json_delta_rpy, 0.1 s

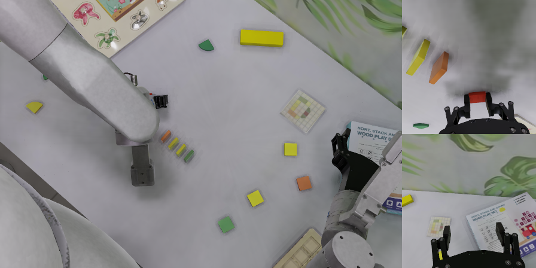R 462 -205 193, 80 16 -57, 17 -98 -3, 71. L 323 181 16, 28 26 -93, -69 73 0, 25. Camera 166 -95 1004, 17 14 -98, 63 -77 0

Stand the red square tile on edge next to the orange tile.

{"left": {"position": {"x": 0.0, "y": 0.1, "z": 2.0}, "rotation": {"roll": -0.3, "pitch": 0.0, "yaw": 0.2}, "grip": 0.24}}
